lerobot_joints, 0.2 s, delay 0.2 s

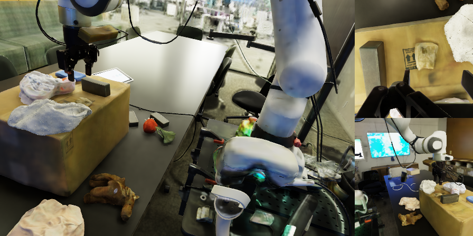R joints -9 26 17 -99 -8 126 17, 655 67 374, 0 0 -100, 13 99 0, 73. Camera 177 666 688, 17 -84 -51, -94 -29 16
{"j1.pos": -8.9, "j2.pos": 26.2, "j3.pos": 16.7, "j4.pos": -99.4, "j5.pos": -8.4, "j6.pos": 125.9, "j7.pos": 17.1, "grip.pos": 83}

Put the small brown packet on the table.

{"j1.pos": -8.7, "j2.pos": 28.6, "j3.pos": 16.2, "j4.pos": -100.1, "j5.pos": -9.2, "j6.pos": 128.8, "j7.pos": 17.5, "grip.pos": 83}
